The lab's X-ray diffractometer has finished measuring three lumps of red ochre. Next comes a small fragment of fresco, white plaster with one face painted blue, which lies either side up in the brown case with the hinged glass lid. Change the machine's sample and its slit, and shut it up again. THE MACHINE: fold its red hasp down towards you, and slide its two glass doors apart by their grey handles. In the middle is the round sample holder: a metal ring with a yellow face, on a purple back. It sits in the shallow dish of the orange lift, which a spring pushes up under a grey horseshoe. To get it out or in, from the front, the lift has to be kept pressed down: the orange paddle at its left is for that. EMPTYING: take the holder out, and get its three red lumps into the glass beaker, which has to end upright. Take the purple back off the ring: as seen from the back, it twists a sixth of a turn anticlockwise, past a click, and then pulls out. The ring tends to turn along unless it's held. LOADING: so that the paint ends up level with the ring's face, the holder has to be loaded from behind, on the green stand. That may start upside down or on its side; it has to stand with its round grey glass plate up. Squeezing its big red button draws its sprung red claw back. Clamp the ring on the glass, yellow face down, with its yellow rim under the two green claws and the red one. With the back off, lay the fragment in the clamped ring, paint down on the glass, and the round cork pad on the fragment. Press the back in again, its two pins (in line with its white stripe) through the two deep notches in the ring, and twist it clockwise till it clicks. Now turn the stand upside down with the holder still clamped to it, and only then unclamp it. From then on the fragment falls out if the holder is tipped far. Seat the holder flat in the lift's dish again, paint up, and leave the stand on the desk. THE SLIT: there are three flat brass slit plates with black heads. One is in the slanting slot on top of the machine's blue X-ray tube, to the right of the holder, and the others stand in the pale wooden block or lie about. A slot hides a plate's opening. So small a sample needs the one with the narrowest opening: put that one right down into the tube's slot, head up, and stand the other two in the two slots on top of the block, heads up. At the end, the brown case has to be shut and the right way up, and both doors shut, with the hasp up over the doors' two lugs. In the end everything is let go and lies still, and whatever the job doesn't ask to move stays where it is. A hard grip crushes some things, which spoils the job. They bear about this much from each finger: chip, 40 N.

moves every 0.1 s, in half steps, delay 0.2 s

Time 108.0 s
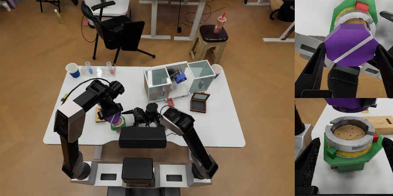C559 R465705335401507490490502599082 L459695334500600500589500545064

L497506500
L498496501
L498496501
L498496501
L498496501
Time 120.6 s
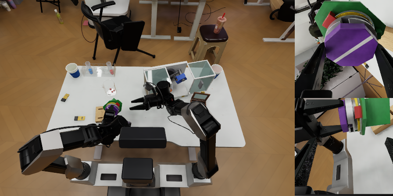C559 R480679345402513486498565576090 L456683339496550586480584450064

hold
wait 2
R479484513468504491500
R460466524439510482500
R453432501432508480500
R459412469431506478500
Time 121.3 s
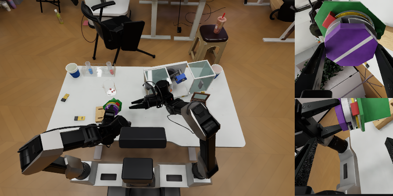C559 R478679346402516486504578563090 L456683340496550587480585451064

R470420454433504479500
R479438458435504480500
R482488479431502478500
R480526499428500475500
R483574529425500475500
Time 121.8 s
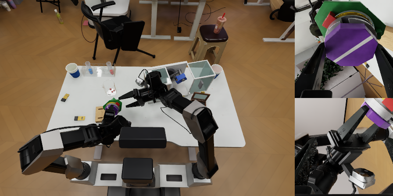C559 R471664340405525479525597503090 L456683340496550587480585451064

R483598547426500477500
R490572538456500486500
R499532523486502493500
R500492503
R500480500504500505500
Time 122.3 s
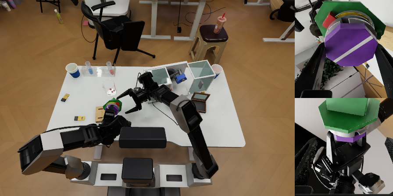C559 R467682345411527464542578454090 L456683340496549587480585451064

R500490500
hold
hold
hold
R483508496500496500500
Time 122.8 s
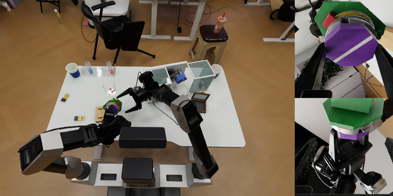C559 R467679345410526464540580455090 L456683340496549587480585451064

R465516491499494498500
R460520487
R457520482
R460512482
R464510481
R464512481
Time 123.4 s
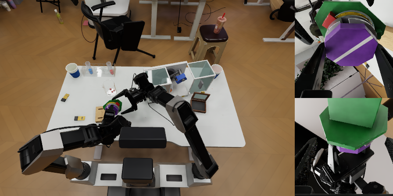C559 R461682344411525462541579455090 L456683340496549587480585451064

R466514482
R478512487
R491508492
R497502500502498499465
R499502498502498499465
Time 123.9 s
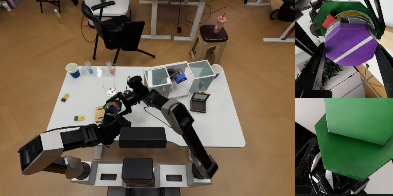C559 R454683340411525462541580456090 L456683340496549587480585451064

R497500500500500500478
R498498501500500500485
R498498501500500500485
R500500500500500500485
hold
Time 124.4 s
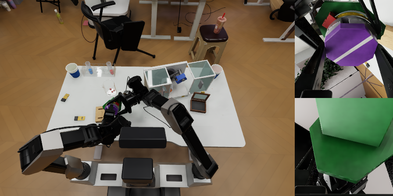C559 R454684340412526461542579456072 L456683340495549587480585451064

hold
hold
hold
L500500500499502498520
L500500500497502500520
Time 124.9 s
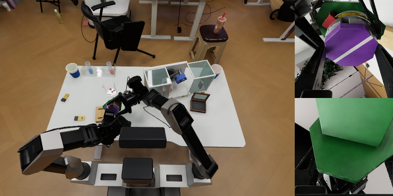C559 R454684340412526461543579456072 L456683340495549587481585451064

L497500500500500500516
R500492497 L494504500
R500488497 L494504500
R500490497 L497504500
R502490499
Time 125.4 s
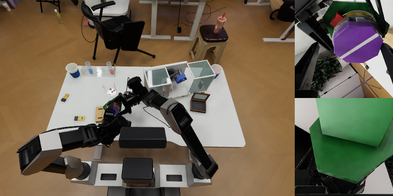C559 R454686341412527462543578454072 L457682340497549587482585451083

R500492497 L499504498
R500492497
R500494500 L500490476
L500476452
L507462438
L510460438
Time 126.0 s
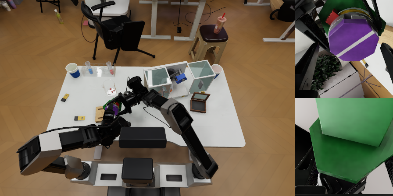C559 R454685340412527462543578455072 L456681337496549587482585451083

L510474462
L508490485
L504500499
hold
hold
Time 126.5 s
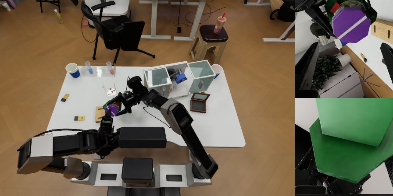C559 R454685341411527462543578455072 L457676328497549587482585451083

hold
R500536524523522499490 L479524494474494483500
R500570548546544494490 L457550490450488467500
R522588534559546488490 L448540490445484455500
R539594505561536481490 L458526489446486451500
R556572485568522478490 L489494499458490443500
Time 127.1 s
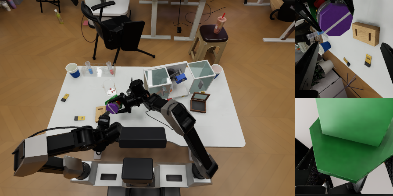C559 R454693348407534487537587466072 L454682326503568573495573432083

R567552479572512476490 L512468514469490437500
R572530482574504478490 L546444537483486429500
R573518484575498479490 L566430554495480427500
R572500488575494482490 L587434551496476429500
R570488489573490484490 L599444543493474432500
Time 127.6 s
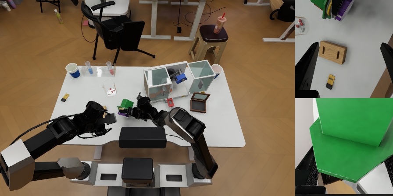C559 R468708347415547526552584518072 L458678327539576551532540414083

R566472493575490485490 L610458523484476434500
R567462497576490487490 L616466505479478433500
R562450498576490489490 L571486496488490462500
R564444503577492491490 L524502495498500491500
R562434501578496492490 L500506497
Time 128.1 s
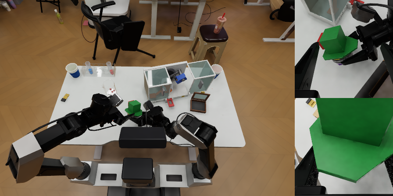C559 R483703343416534543555544571072 L482665335565550557565501424083

R561430500577498494490
R540456500543500497490
R520484504511504501490
R508502503
R505502503
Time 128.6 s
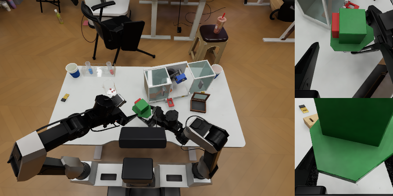C559 R494690343415513551551496586072 L484665334566550556565499424083

R505500503
R505500503
R503498503
R503498503
hold
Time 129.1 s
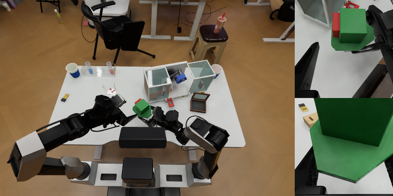C559 R494690343415514551551496586072 L484665334566550556565499424083

hold
hold
hold
L516514510504500502500
L531528520507500502500
L537536524
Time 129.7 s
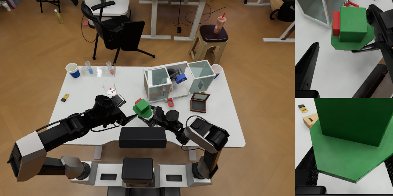C559 R494690343415513552552496585072 L484665335566549557566499425083

L533536522
L528526523
L528522523
L527522524
L530520525
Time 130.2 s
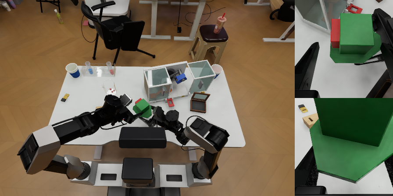C559 R494690343415513552552496585072 L491672340565548558566502425083

L519512515
L509502508
L504496502503500500460
L503494500503500500460
L503496500502500499464
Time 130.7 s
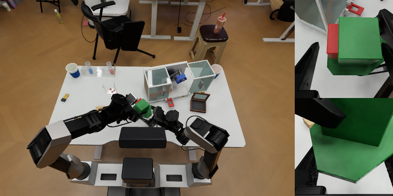C559 R494690343415513552552496585072 L494676343564550558566502425077

L500496503500500500483
L500496503500500500487
L500496503502500499487
L501498502502500499487
hold
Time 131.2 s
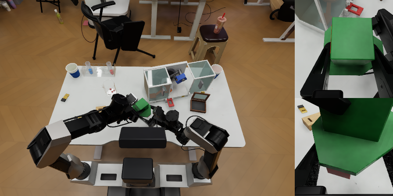C559 R494690344416513552552496585072 L495676343565550558565503424049

hold
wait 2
L500496500504500505490
L500494500508500506490
L503492497512500511490
L508490493518500514490
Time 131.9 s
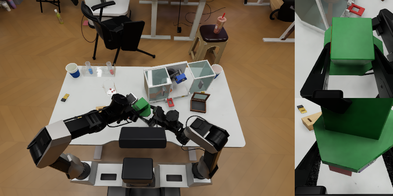C559 R495690344416513553553496585072 L494676344564550559566505425049

L509488489518500514490
L511488488516500512490
L512490487511502509490
L514490485507502505490
L511482491499500498490
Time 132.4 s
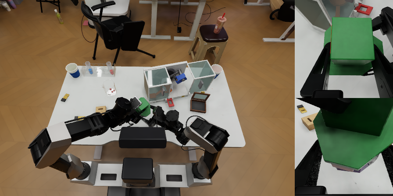C559 R495690344416513553553496585072 L495674343558549566565523427049

L506472495493500492490
L497452505485500483490
L489440512477502477490
L488448516487498482490
L494468511499496490490
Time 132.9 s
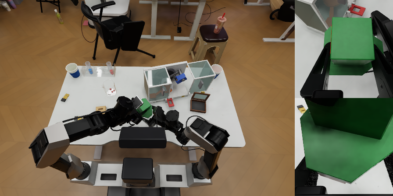C559 R495690344416513553553496585072 L497671341561551561563515424049

L500490500
L500496497
L502494499
L502494499
L502494499
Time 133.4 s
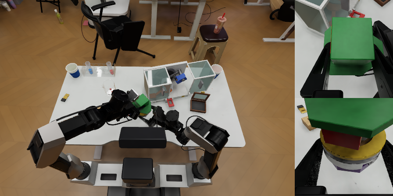C559 R495690344416513553553496585072 L495666343562550560566509425049

L502494499
L502496499
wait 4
R535502507494508502490 L449518515491480502490
R569504514490514506490 L400536532484460506490
R591504521493522504490 L370556543481448512490
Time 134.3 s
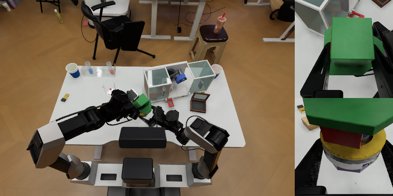C559 R495690344416513553553497585072 L495666343562550561567507426049

R593508524494526500490 L370568543482444513490
R593508524495530497490 L373574540483442515490
R593506524497532497490 L373574537483442515490
R592508526499532496490 L372572533486440515490
R590514527498532494490 L369572533488436516490
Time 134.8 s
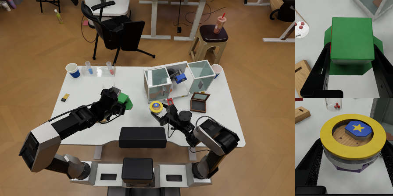C559 R515691349427515567568502574072 L466678352527561574592505462049

R590516530498534494490 L368572531490434516490
R589518531499534496490 L368568531493434514490
R582522539499534496490 L366562532499432511490
R579528545496532495490 L366558535504430510490
R569536554495530497490 L367556542508428506490
